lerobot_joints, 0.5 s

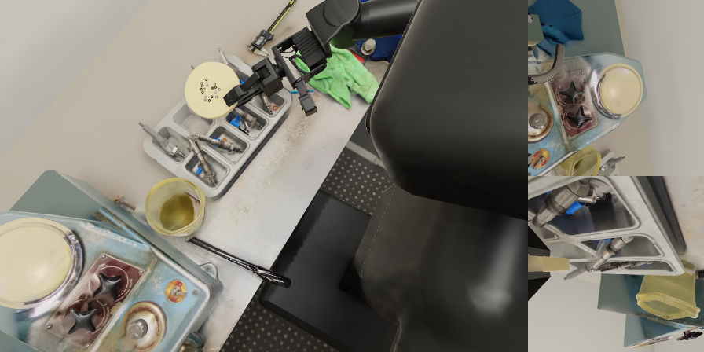R joints 2 -52 25 -98 62 -29 -8, 409 -160 84, 56 78 -27, 5 29 95, 14. L joints 27 23 68 -155 0 75 -86, 256 432 316, 77 -31 -56, -38 -93 -1, 107. Camera 164 143 726, 13 -26 -96, -88 -47 0
{"right_j1.pos": 1.8, "right_j2.pos": -52.4, "right_j3.pos": 24.8, "right_j4.pos": -98.3, "right_j5.pos": 62.3, "right_j6.pos": -29.3, "right_j7.pos": -8.3, "right_grip.pos": 13, "left_j1.pos": 26.6, "left_j2.pos": 22.9, "left_j3.pos": 67.5, "left_j4.pos": -155.2, "left_j5.pos": 0.2, "left_j6.pos": 75.2, "left_j7.pos": -86.4, "left_grip.pos": 100}

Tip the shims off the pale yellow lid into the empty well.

{"right_j1.pos": 2.3, "right_j2.pos": -54.0, "right_j3.pos": 24.2, "right_j4.pos": -102.7, "right_j5.pos": 62.2, "right_j6.pos": -27.4, "right_j7.pos": -1.8, "right_grip.pos": 0, "left_j1.pos": 26.6, "left_j2.pos": 22.9, "left_j3.pos": 67.5, "left_j4.pos": -155.2, "left_j5.pos": 0.2, "left_j6.pos": 75.2, "left_j7.pos": -86.4, "left_grip.pos": 100}
